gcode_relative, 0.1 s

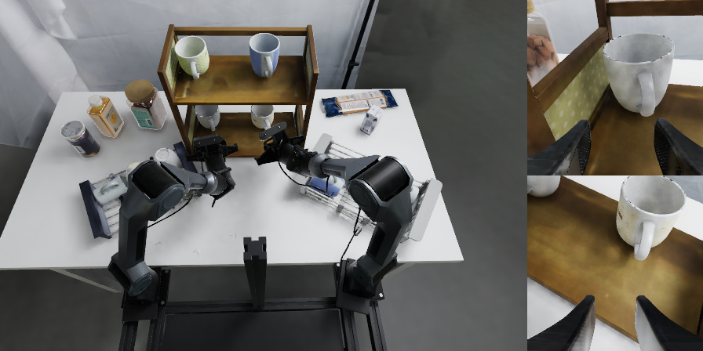R 402 -66 109, 73 30 -62, 46 -88 11, 30. L 434 142 97, 92 27 -27, 26 -96 -7, 46. Camera -162 -22 900, 49 -2 -87, -2 -100 0

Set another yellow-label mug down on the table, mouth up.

T1 G91 G1 X-7.6 Y-8.1 Z3.3 A-1.9 B0.1 C2.6 S50.4
T2 G91 G1 X-8.3 Y6.4 Z3.9 A1.1 B1.7 C-2.0 S45.6
